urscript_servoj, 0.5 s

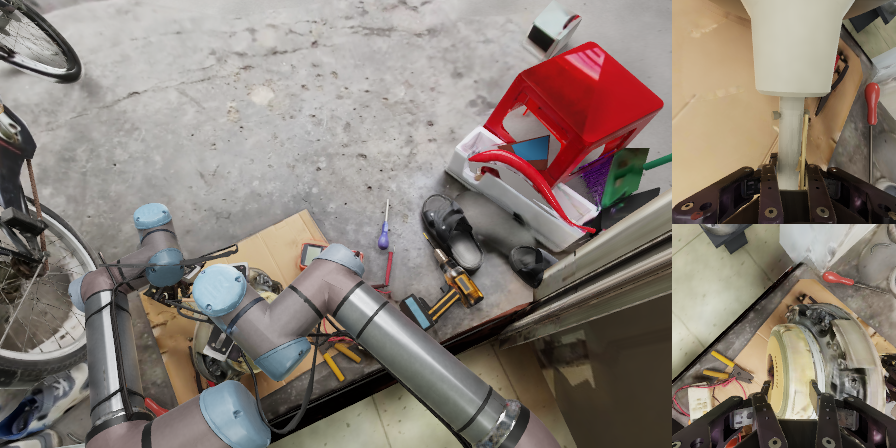R joints 123 -64 66 -95 -89 70, 509 188 269, 3 4 -100, 60 80 5, 49. L joints -76 -134 -65 -92 103 -36, 670 393 68, -37 15 -92, -66 65 38, 29. Camera 302 50 1138, 41 -11 -91, -26 -97 0
servoj([2.1429, -1.1100, 1.1451, -1.6545, -1.5449, 1.2234]) # right
rq_move(111) # right
servoj([-1.3312, -2.3342, -1.1281, -1.6007, 1.8030, -0.6221]) # left
rq_move(171) # left

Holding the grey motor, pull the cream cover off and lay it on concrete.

servoj([2.1415, -1.0997, 1.1445, -1.6874, -1.5310, 1.2226]) # right
rq_move(110) # right
rq_move(254) # left
